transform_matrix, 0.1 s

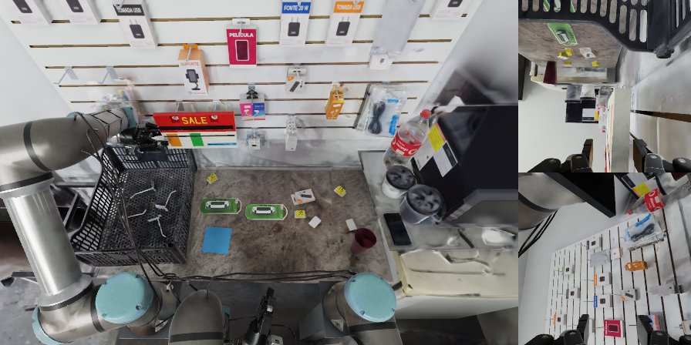R 42 -68 181, 74 -32 60, 64 3 -77, 52. L 599 337 314, 0 -99 -15, 100 1 -3, 45. Camera -128 -32 1162, 55 0 -83, 0 -100 0
right matrix: -0.229 0.637 0.736 0.042 -0.948 0.027 -0.318 -0.068 -0.223 -0.770 0.597 0.181; gripper: 0.052
left matrix: -0.032 0.999 0.001 0.599 0.145 0.006 -0.989 0.337 -0.989 -0.031 -0.145 0.314; gripper: 0.045

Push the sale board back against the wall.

right matrix: -0.229 0.637 0.736 0.042 -0.948 0.028 -0.318 -0.068 -0.223 -0.771 0.597 0.182
left matrix: -0.032 0.999 0.001 0.599 0.146 0.006 -0.989 0.358 -0.989 -0.032 -0.146 0.317; gripper: 0.044
